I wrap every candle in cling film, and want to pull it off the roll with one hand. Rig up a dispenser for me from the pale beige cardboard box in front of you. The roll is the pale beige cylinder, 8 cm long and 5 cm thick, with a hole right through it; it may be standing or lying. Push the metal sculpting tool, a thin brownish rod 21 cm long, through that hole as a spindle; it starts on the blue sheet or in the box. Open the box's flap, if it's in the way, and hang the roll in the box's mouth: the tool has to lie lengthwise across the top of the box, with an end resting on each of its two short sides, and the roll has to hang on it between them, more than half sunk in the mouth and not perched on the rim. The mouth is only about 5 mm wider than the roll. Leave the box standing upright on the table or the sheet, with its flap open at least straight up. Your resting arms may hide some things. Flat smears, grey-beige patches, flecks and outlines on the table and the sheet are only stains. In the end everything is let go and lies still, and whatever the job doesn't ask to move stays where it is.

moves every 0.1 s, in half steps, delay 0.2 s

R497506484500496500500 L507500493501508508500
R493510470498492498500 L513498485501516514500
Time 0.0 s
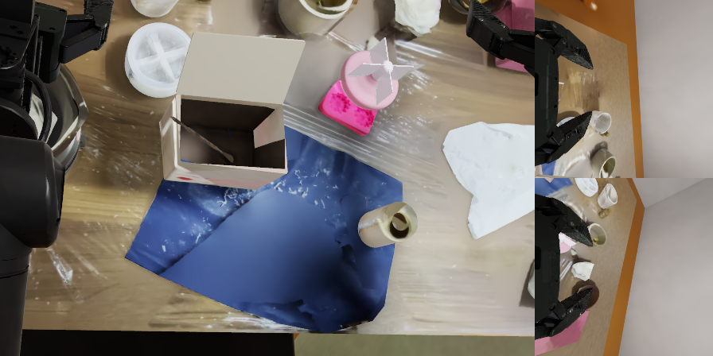C569 R629663353472555579594498535095e627629220 L495673340509559580599499490095e489630206

R496520452496490496500e544484456 L522496476502524522500
R495520446496488496500e554478449 L524496472502526526500e423478487
R494528436493486495500 L530498471502530528500e419474491
R491526439495484494500 L527498469503530530500
R489526439496484496500 L531498469500530528500
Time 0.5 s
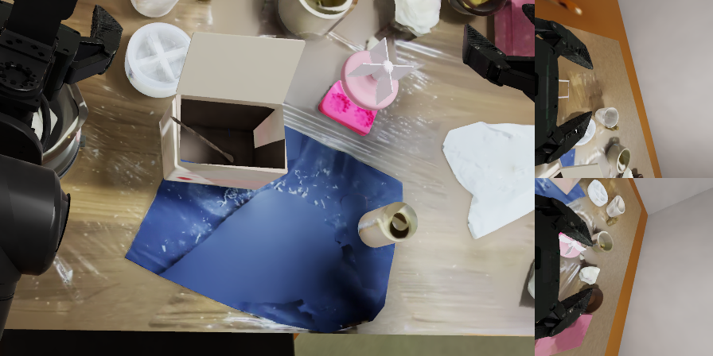C569 R627666344466557575591498542095e634626212 L499672336512560579595515474095e477627204

R493526438494486497500e542472452 L531498469500530526500
R493526438494488497500e544468454 L528496471502530528500
R492526436495486494500 L530496471502530528500
R488528435496484496500 L532496471502530528500
R490526437494486497500 L530496471502530528500
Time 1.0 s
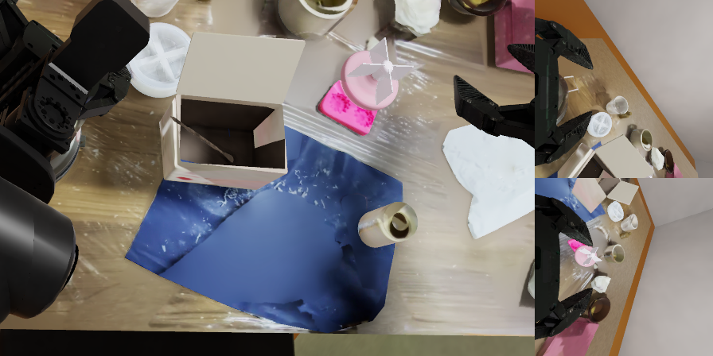C569 R625672330459560569585497553095e642620202 L505671329517562577579538452095e462620204

R495526438494486497500 L530496471502530526500
R493522440496486496500 L528496471500530526500
R495526440495486494500 L528494471500530528500
R495526438494486497500e523470470 L528492471502530528500
R495526440494488497500e522472474 L530494471502530526495
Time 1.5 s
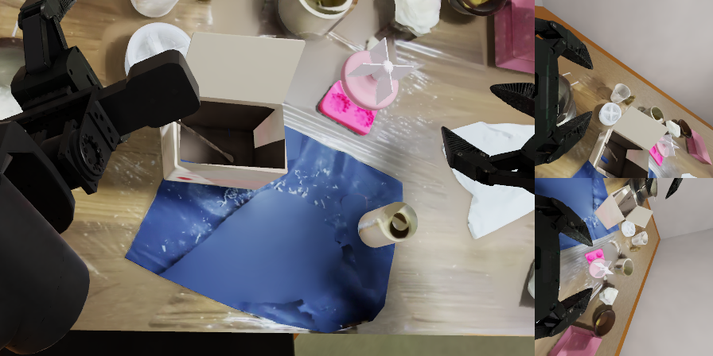C569 R621676317452563562578497563095e645615194 L511671322520565573556554437095e452614209

R495526442494488497500 L528496471502530528500
R493524444496486496500 L526494472502530528491
R495524448496486496500 L528492471502530526493
R498524450494488497500 L524492472502530526489
R496522452494488497500 L524492472502530528492
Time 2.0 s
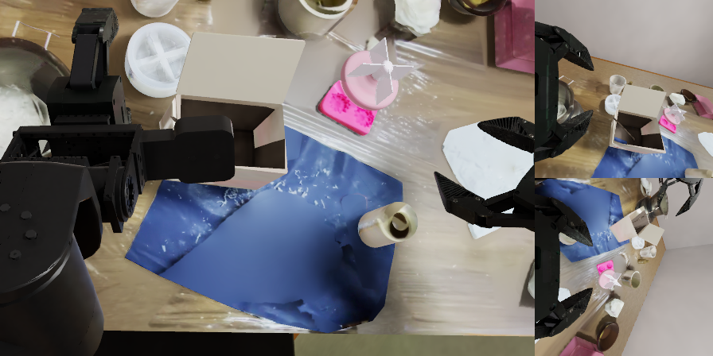C569 R620681304448566554570497572095e649609187 L517670315521569569523565428090e444608219

R496520454496488498500 L522494472502530528486
R498520456496488498500 L524494472502530526489
R502520456496490496500 L522494472502530528484
R500518458496490496500 L522494472502530528488
R498520458494488499500 L520494472502528528483
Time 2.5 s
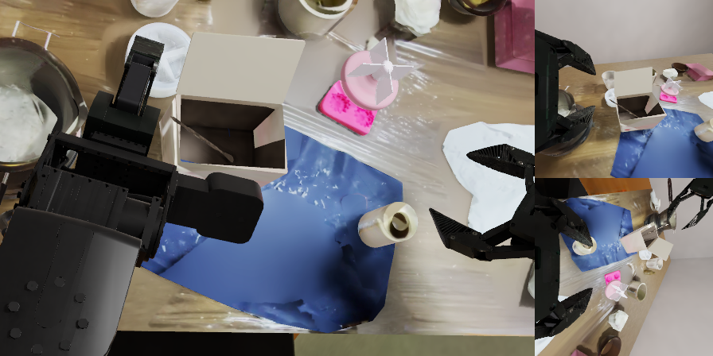C569 R619686292444569546561497579095e652605184 L523667307521573565484568428073e442604228

R500520460496488498500 L520494472502528526487
R502518460496488496500 L522494472500530526482
R500518460496490496500 L518494476502528526488
R500510474498494498500 L511494487503516516492
R500510478496494498500 L511498487501514512488
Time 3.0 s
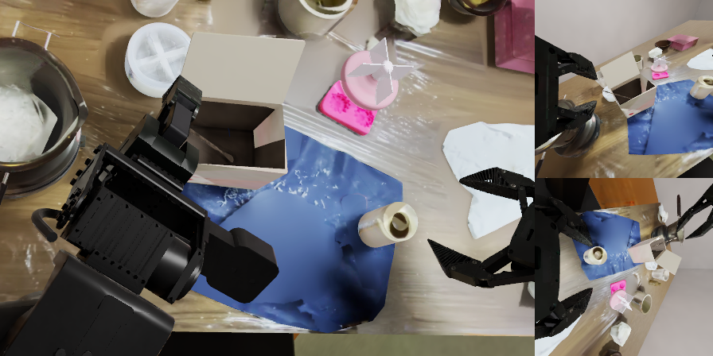C569 R619690284442571539554498584095e654602183 L527666301519577561453561437053e442603232

R500510478498494498500 L511496487501516514490
R498510478498494498500 L511494487501514514492
R500510480 L511496489501512512500
R501508484498496500500 L513496489501512510493
R500508482498494500500 L509494489501512510494
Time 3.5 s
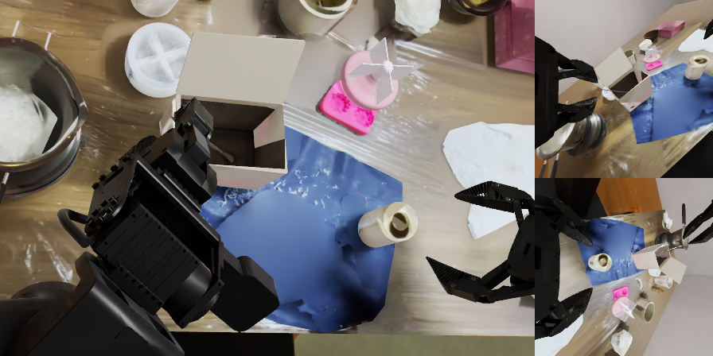C569 R619692278441573534549499587095e655600182 L529665297516579559436554445037e442602234

R500508482498494498500 L509494489501512510495
R499506486 L507496493501508506500
R499504492 L506498497
L504498500
hold
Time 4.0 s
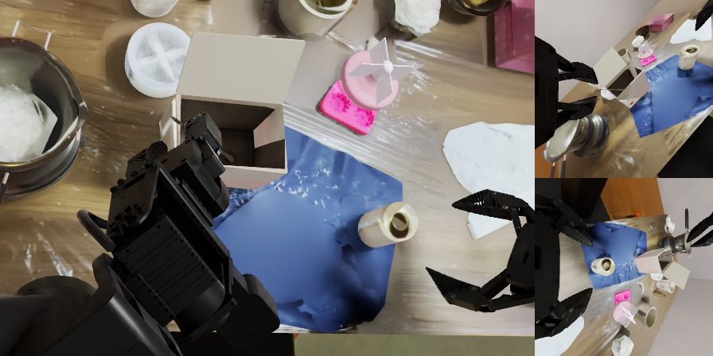C569 R619693275440574531546500589095e656599182 L531664295515580558427549452031e443603236

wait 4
R484516505500500500495 L503512510500500500493
R473530512500500500495 L505522516500498500493
R475524514500500502495 L501520514502498500494
R481518516500500502492 L501516512502498500492
R481518516500500500493 L501518510500498500493
R479518514500502500495 L503516512500500500495
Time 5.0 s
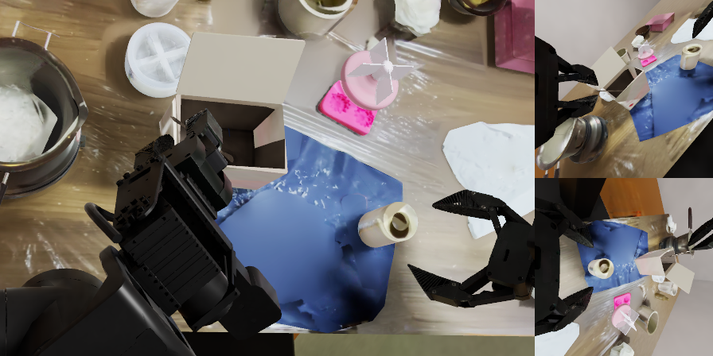C569 R615698276440574530545500589090e655602184 L533667297515580559427549452024e444604237

R483514512 L501514510
R489512509500502502494 L499512508
R491512509502500500494 L499510508
R489510509502500500495 L501508508
R487510509 L501508508
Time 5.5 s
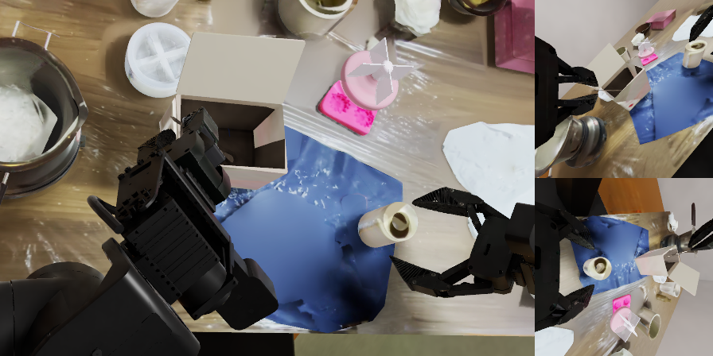C569 R612702278440574530546500589082e653605186 L533670299515580559427549453018e445605237

R489510511 L501508508
R493504509500500500460 L499506506500498500481
R497500506500500500460 L498502504500498500481
R498498504500502500463 L498500502500498500488
R498498502500500502481 L498502500500500500495
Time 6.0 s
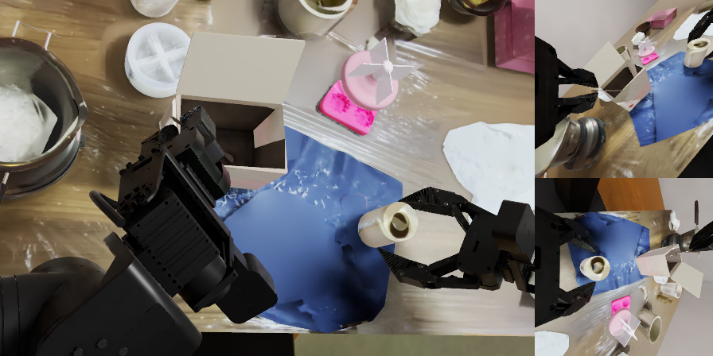C569 R610704279440574530545500589063e652607188 L533672300515580559427549452009e446606238

R498498502502500502483 L498502500500500500495
R500498502500500500483 L498502500500500500495
R500498504500502500483
hold
hold
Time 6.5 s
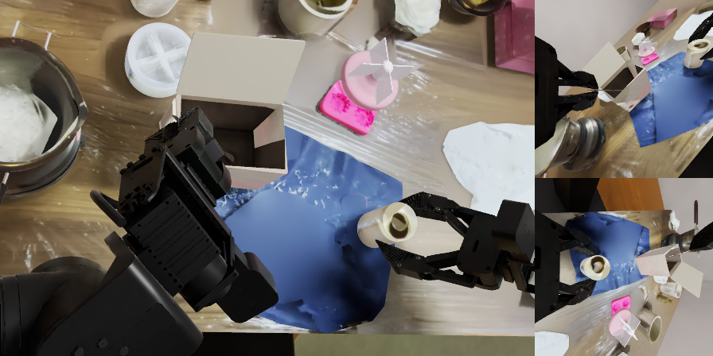C569 R610704279440574530546500589053e652607188 L534672300515579559427549452005e446606238

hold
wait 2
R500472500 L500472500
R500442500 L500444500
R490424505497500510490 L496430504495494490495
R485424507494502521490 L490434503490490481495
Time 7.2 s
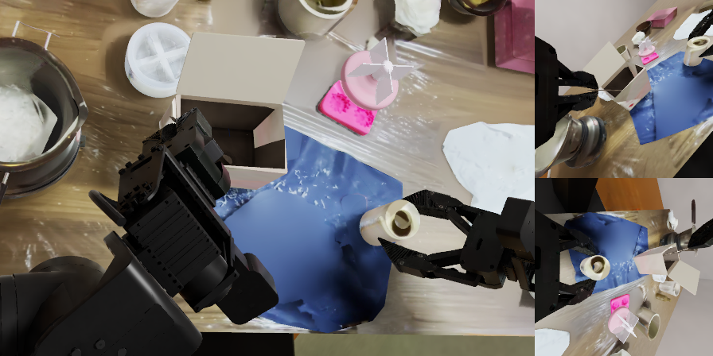C569 R610703279440574531547500589053e652607187 L533671299515580558427548452005e446605238

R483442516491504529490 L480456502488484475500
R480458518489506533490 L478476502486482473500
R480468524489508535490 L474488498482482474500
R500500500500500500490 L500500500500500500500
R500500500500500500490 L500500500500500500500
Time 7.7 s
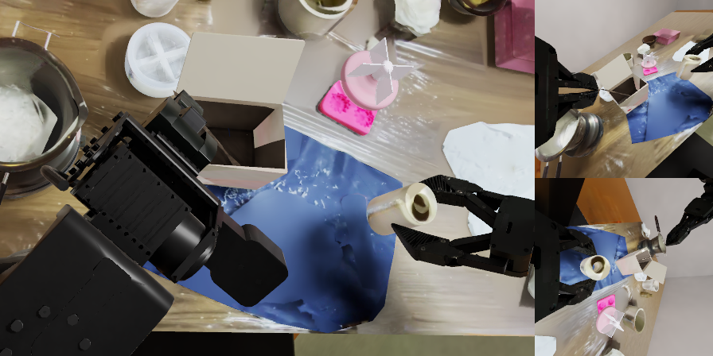C569 R604685282425560528547518586053e653606187 L529660299524583550443554438000e439598236

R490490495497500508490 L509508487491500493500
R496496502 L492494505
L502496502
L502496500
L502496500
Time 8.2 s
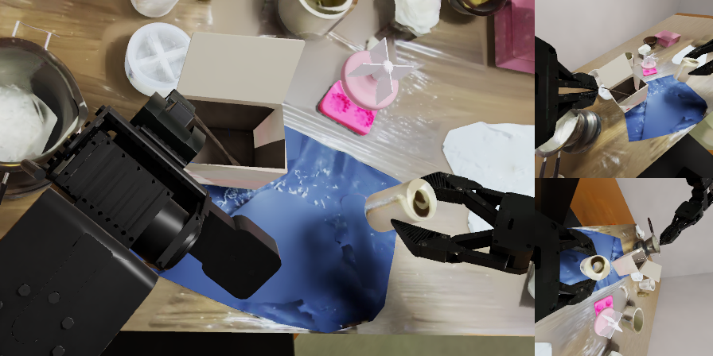C569 R604685282423558528547521586053e652607187 L528660298525584548445553436000e437595235

L510502505492496503514
L515508511485494507509
L526508524477490510518
L527510528473488512512
L524502526484494505509
L516506521488494505507
L509512513485494509500
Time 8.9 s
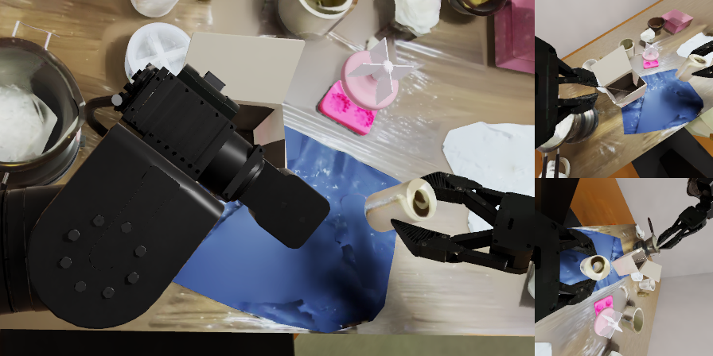C569 R604684283423558528547521586053e652607187 L532663300515593533446536424016e448603246

L515510515485494507500
L511506515488494505500
L507504511494496503500
L507504507492496503500e515490529
L507508505488496505500e519488536
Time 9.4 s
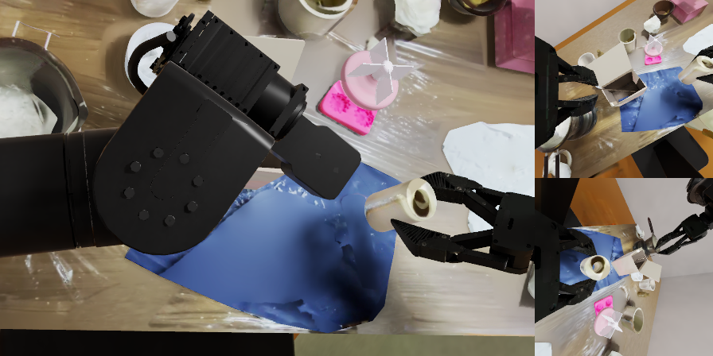C569 R604684283423558528547521586053e652607187 L535666303508597523448524418022e455606254

L509506513491496507500
L507506509492498505500
L504504504
Le501492510
Le501492510
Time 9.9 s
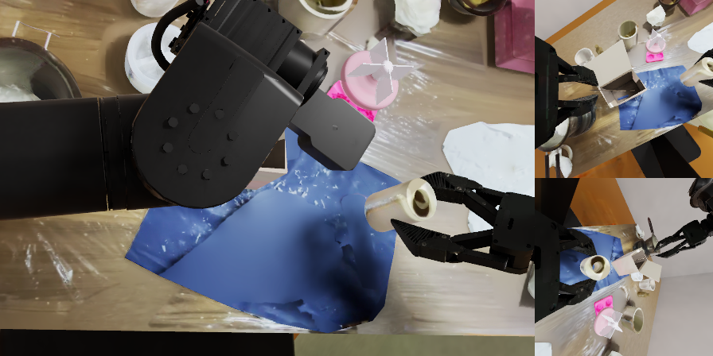C569 R604684283423558528547521586053e652607187 L536668305504599515449515415022e460605260

hold
hold
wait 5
L500516504500500500494
L503528506500500500494
L500532502498500500495
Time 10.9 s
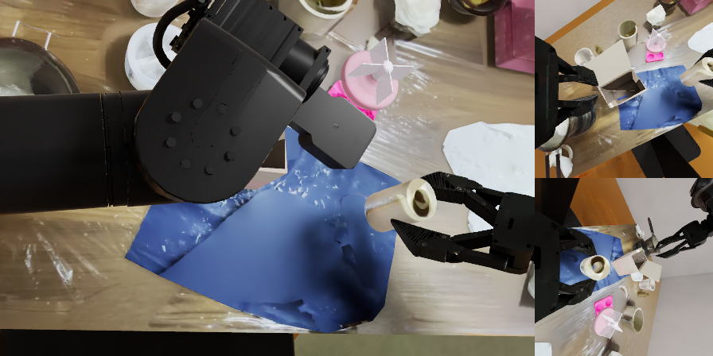C569 R604684283424558528547521586053e652607187 L536668305504599515449515415022e460604262

L504528498
L502516500e503494508
L504512500e501492512
L501510506
L500516502
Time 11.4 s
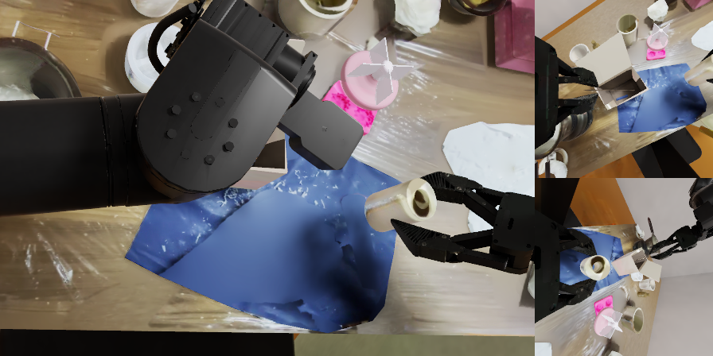C569 R604684283424558528547521586053e652607187 L537674306504599514450514415016e461605261

L502516502
L504518498
L504512500
L502508498500500500484
L502504498500500500484
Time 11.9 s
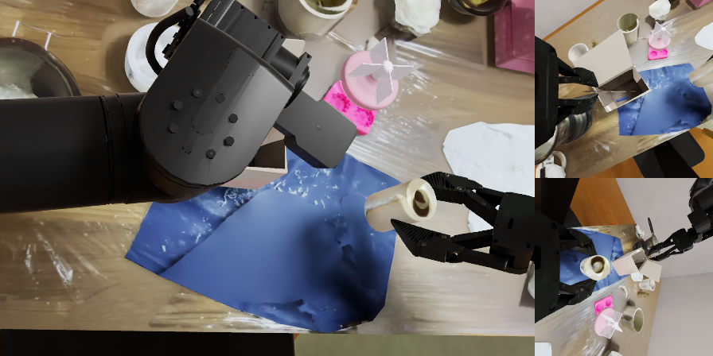C569 R604684283424558528547521586053e652607187 L536677307504599515450515415016e461605261

L502502498500500500489
L502502498500500500495
L502502498500500500495
L502500498500500500495
hold
